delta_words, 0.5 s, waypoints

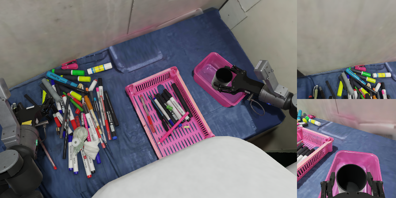R 258 839 387, -76 37 53, 58 1 82, 67. L -317 694 243, -21 61 76, 96 -3 29, 70. Camera 906, 0 94 34, 100 0 0

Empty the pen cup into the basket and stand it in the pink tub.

R right 9 up 9 near 6 open 4
